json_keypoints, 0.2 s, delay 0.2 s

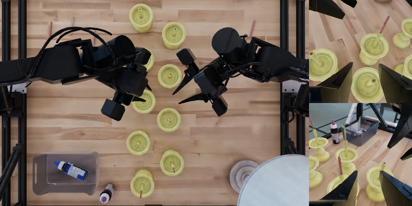R 13 -70 188, -52 77 -37, 82 57 3, 24. L 20 23 178, -35 -62 -70, -91 41 9, 28. Camera -7 -5 852, 0 0 -100, 0 -100 0
{"right": {"points": [75.0, -162.3, 232.5, -5.7, -82.4, 187.6, 30.9, -57.1, 189.0]}, "left": {"points": [62.7, 98.2, 262.0, -1.6, 33.3, 180.5, 42.1, 13.3, 176.3]}}

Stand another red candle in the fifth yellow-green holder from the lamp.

{"right": {"points": [82.3, -151.5, 234.1, -0.3, -75.7, 185.6, 36.4, -48.5, 187.1]}, "left": {"points": [75.9, 110.8, 271.1, 13.5, 45.1, 188.8, 58.0, 27.1, 183.6]}}
